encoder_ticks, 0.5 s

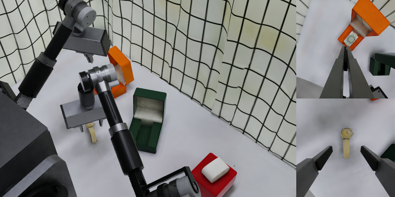R joints 142 -110 -146 -63 34 94 2, 373 140 68, 10 18 -98, 87 -50 0, 56. L joints 50 107 97 90 -159 119 -28, 509 258 194, 23 11 -97, 43 -90 0, 0. Camera -55 -454 1092, 48 40 -78, 64 -77 0
3666,798,390,1336,2433,3121,2070,56,2618,3265,3148,3072,234,3399,1728,0

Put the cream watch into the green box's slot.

3660,796,383,1348,2426,3105,2084,46,2618,3265,3148,3072,234,3399,1728,0
